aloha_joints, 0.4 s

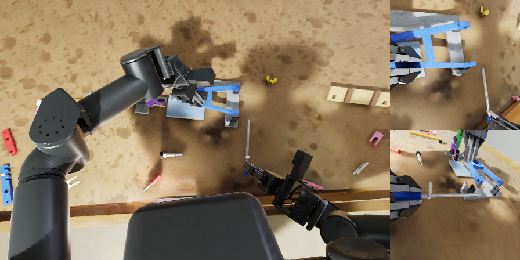R joints 161 -92 -85 -144 -99 -34 -17, 242 -198 73, 63 44 -65, -17 -73 -66, 16. L joints -77 12 -98 -60 30 13 -61, 493 -57 85, -20 -46 -87, -92 39 0, 12. Camera 146 -2 848, 30 -4 -95, -11 -99 0
[-1.336, 0.211, -1.715, -1.049, 0.518, 0.230, -1.060, 0.11, 2.816, -1.598, -1.480, -2.505, -1.721, -0.596, -0.296, 0.15]

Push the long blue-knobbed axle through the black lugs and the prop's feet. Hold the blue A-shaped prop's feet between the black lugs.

[-1.336, 0.211, -1.714, -1.050, 0.518, 0.230, -1.060, 0.00, 2.839, -1.782, -1.465, -2.416, -1.683, -0.635, -0.321, 0.01]
